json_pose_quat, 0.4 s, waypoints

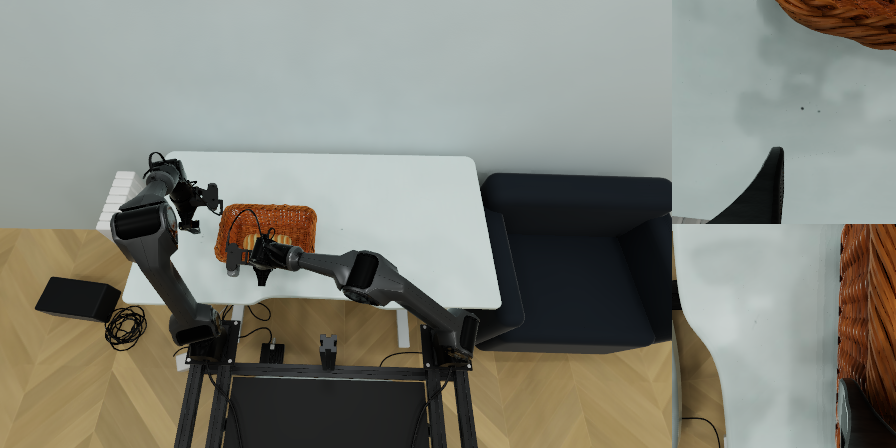R 222 204 98, 26 18 -95, 97 0 26, 13. L 337 407 156, -2 0 -100, -98 -20 2, 87. Camera -152 -4 1084, 46 0 -89, 2 -100 2
{"right": {"position": [0.222, 0.204, 0.098], "rotation": [0.029, 0.691, 0.705, 0.155], "gripper": 0.013}, "left": {"position": [0.337, 0.407, 0.156], "rotation": [0.009, 0.775, -0.631, -0.008], "gripper": 0.087}}

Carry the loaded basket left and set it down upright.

{"right": {"position": [0.217, 0.210, 0.074], "rotation": [0.023, 0.691, 0.706, 0.154], "gripper": 0.000}}
